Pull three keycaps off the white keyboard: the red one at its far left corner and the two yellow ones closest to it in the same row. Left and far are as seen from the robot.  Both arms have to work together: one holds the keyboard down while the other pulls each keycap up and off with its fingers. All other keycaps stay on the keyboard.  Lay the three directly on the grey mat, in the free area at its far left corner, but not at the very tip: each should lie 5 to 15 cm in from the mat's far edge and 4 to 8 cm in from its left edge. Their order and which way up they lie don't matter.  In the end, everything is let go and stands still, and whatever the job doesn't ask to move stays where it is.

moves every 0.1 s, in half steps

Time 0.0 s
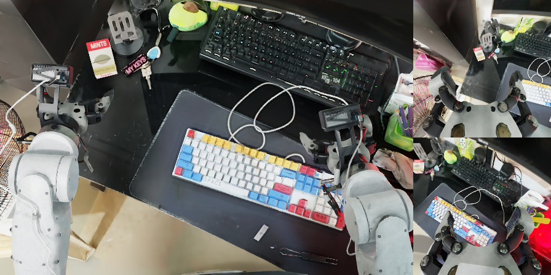C577 R560774322485559579598497521120e584767201 L436767342507557582600499493121e425760217

R494508494498500500460 L514510497496502500460
R487516491498500500460 L528522494492502500460
R471540478492500498460 L560544490478508501460
R458556469486500499460 L583562487466512504460
R445570459480500499460 L595564488460516504460
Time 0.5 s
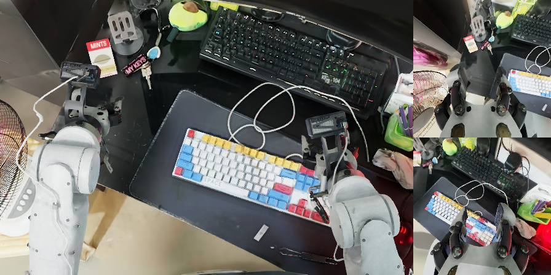C577 R555782318486564575598497520056e581767199 L448778339510572569599499487055e429759222

R445574457476500497460 L597566486454518505465
R441576456474500498460 L595564488450518505480
R441574458474500498465 L595562488450520505492
R441572460476500497480 L595562488452520505500e540452588
R446574461478500497500 L595566486452518505500e545442587
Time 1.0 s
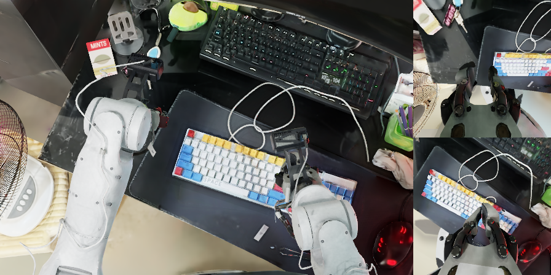C577 R541801307489580559598499519000e575768198 L473796334515595529596493472028e439751241

R454576469484500499500 L587572487460514506500
R464578476488500499500 L585576487466512504500
R479570485492500498500 L561576486480506501500
R488560493 L535568488494502502500
R496540496 L515554489
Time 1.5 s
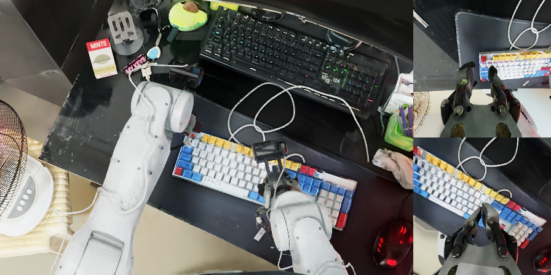C577 R535817304490584554598499519000e571769198 L488814331514598511594490467028e451742252

R496528496 L509538489
R498512498 L504518496e494496504
R498504498 L500506498e492496504
L494500504
L496500502
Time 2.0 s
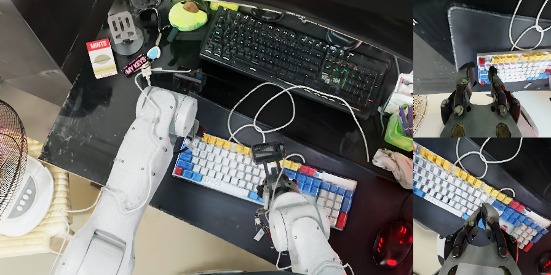C577 R535819303490584553598499519000e571769197 L489817330514599510594490467028e451741252

hold
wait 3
R502506500
R504514500
R504520498
R506522498
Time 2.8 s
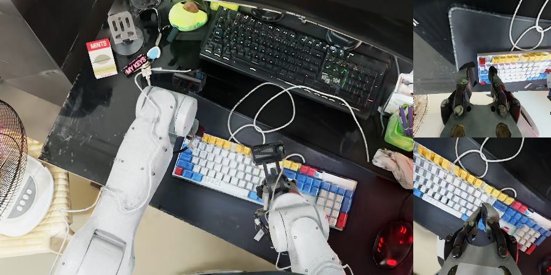C577 R535822303490584554598500519000e571768197 L489817330514599510594490467028e451741252

R506524500
R506520500
R506514500
R504512500
R504516498
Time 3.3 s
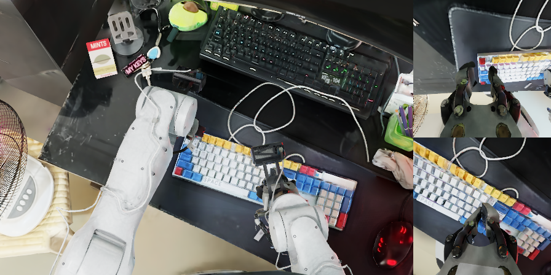C577 R535824304489583555598500519000e571768197 L489817330514599510594490467028e451741252

R504518496
R506518494
R507522492
R506520494
R507522492
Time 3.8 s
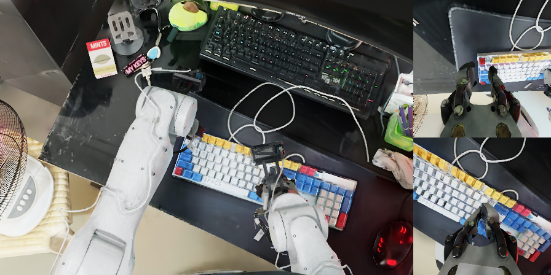C577 R535824305489582556598500519000e571769197 L489817330514599510594490467028e451741252

R507522490
R507520488
R507518488
R507516488
R507516488
R507518488
R507518488
R507520488
R507522488
R507522488 L504512500
R507520488 L506524502
R507518488 L508528500
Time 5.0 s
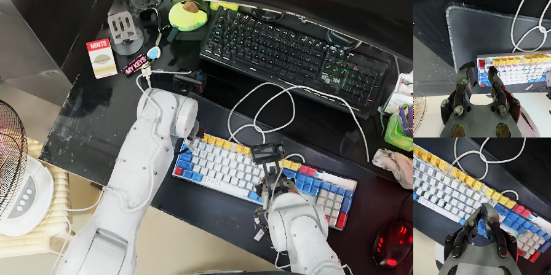C577 R535824305489582556598500519000e571769197 L489821330514599510594490467028e452741253

R507518488 L506526500
R507518488 L504522500
R507516488 L502518500
R507516488 L500508502
R507516488
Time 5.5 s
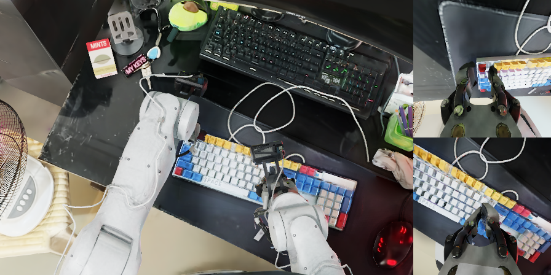C577 R535824305489582556598500519000e571769197 L490825330514599510594490467028e454739254

R507518488
R507518488
R507520488
R507520488
R507520488
R507520488
R507520488
R507520488 L502500500500500498472
R507520488 L502500500500500498472
R507520488 L500500500500500500484
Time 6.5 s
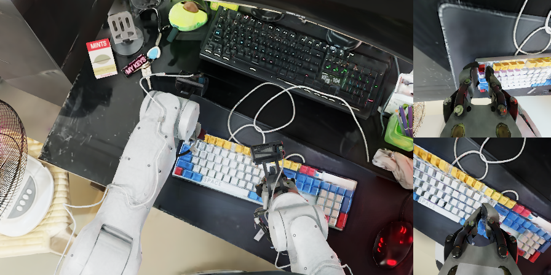C577 R535824305489582556598500519000e571769197 L490825330514599510594490467014e454739254

R507520488 L498500500500500500487
R507518488 L498500500500500500487
R507518488 L498500500500500500487
R507518488
R507518488
R507516488 L498494500
R507516488 L498488500
R507516488 L498476506
R507518488 L499468510502500500490
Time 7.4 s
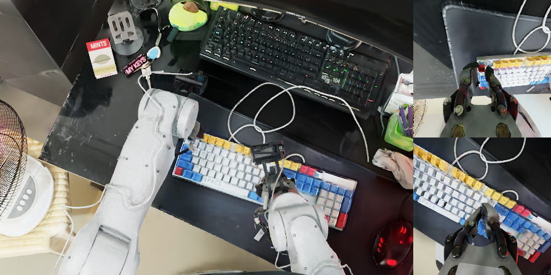C577 R535824305489582556598500519000e571769197 L490822331514599510594490467014e454740253

R507518488 L498478534514500495490
R507518488 L497494554525500490490
R507520488 L494522540522500493490
R507520488 L497538524518500493490
R507520488 L498544506508500496490
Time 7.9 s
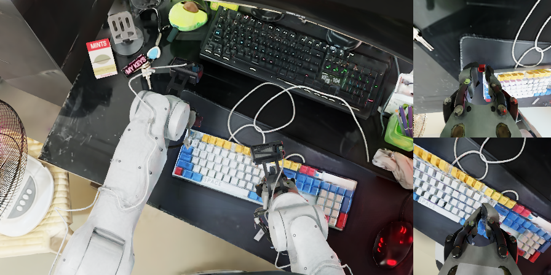C577 R535824305489582556598500519000e571769197 L489823341520594527593490465014e452741253

R507520488 L498542496
R507520488 L504528496
R507520488 L506516500
R507520488 L504508500
R507520488
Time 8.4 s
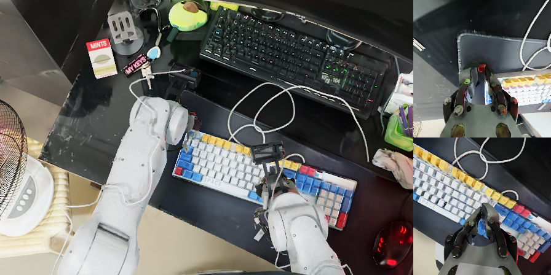C577 R535824305489582556598500519000e571769197 L488829341520594527593490466014e454739254

R507518488 L504500500
R507518488 L504500498
R507518488 L504500500
R507518488
R507518488
R507518488
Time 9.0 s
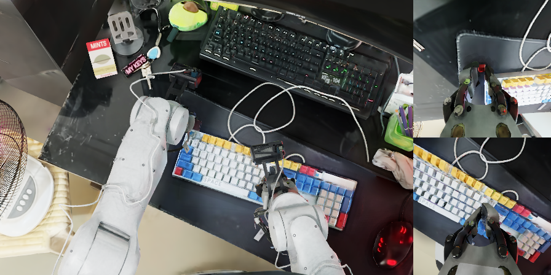C577 R535824305489582556598500519000e571769197 L489829341520594527593490465014e454738254

R507518488
R507518488 L502500500500500500514
R507516488 L502500500500500500505
R507516488
R507516488
R507518488
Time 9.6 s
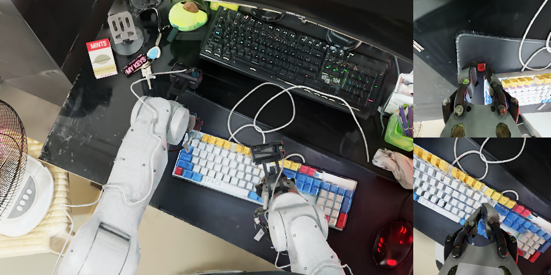C577 R535824305489582556598500519000e571769197 L489829341520594527593490465019e454739254

R507518488
R507520488
R507520488 L500490500
R507520488 L500482500
R507520488 L500464500
R507520488 L500450496
R507520488 L511458487498500500500
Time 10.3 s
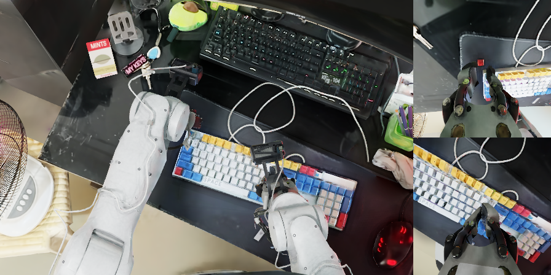C577 R535824305489582556598500519000e571769197 L489821340519595526593490465019e451742252

R507520488 L522474475494500502500
R507518488 L535490454482500505500
R507518488 L546496441474502508500
R507518488 L541502451480502507500
R507518488 L530506466488500505500
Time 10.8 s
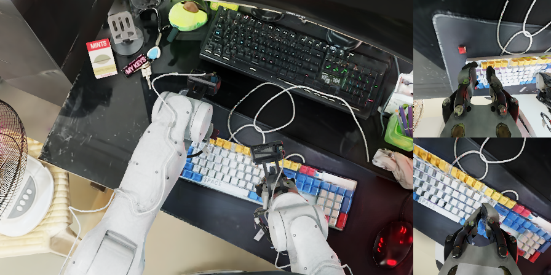C577 R535824305489582556598500519000e571769197 L498819329515598512594490467019e456741252

R507518488 L513514481494500502500
R507518488 L504516494
R507518488 L498510498e492496506
R507518488 Le492496504
R507518488 L494500502
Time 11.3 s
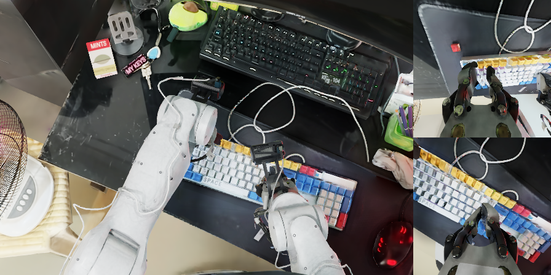C577 R535824305489582556598500519000e571769197 L499822327514599510594490467019e456740252

R507518488
R507516488
R507516488
R507518488
R507518488
R507518488 L498504502
R507518488 L498510502
R507518488 L500512498
R507520488 L502510496
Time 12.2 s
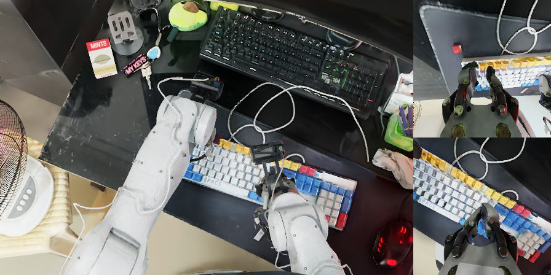C577 R535824305489582556598500519000e571769197 L498823328514599510594490467019e457740253

R507520488 L502508498
R507520488 L502506498
R507520488 L502506498
R507520488 L502506498
R507520488 L502504498
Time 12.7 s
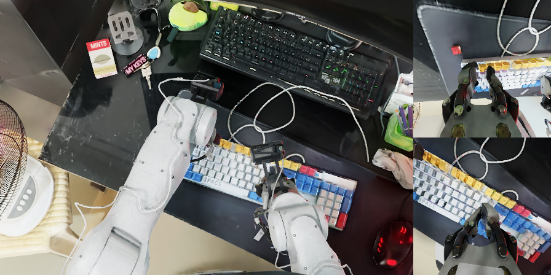C577 R535824305489582556598500519000e571769197 L498824328514598510594490467019e457739253

R507520488 L502504498
R507518488 L502504498
R507518488 L502502496
R507518488 L502502496
R507518488 L502502496
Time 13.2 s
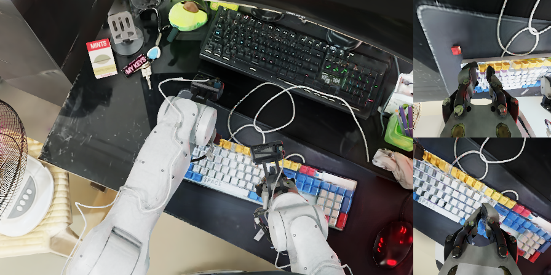C577 R535824305489582556598500519000e571769197 L498825328514598510594490467018e457739253

R507518488
R507518488
R507518488
R507518488
R507518488
R507518488 L500502498500498500482
R507518488 L502500500500498500482
R507518488 L500500500500500500487
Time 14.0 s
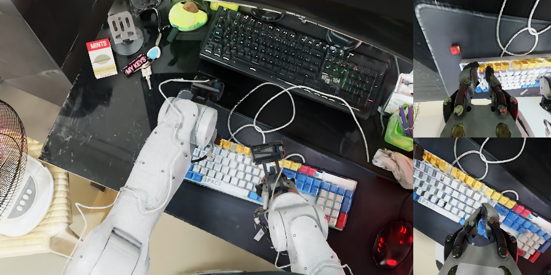C577 R535824305489582556598500519000e571769197 L499825328514598510594490467014e457740253

R507518488 L500500500500500500487
R507518488 L498494500500500500487
R507518488 L498488500
R507518488 L496476502
R507516488 L492468502
R507516488 L467476514
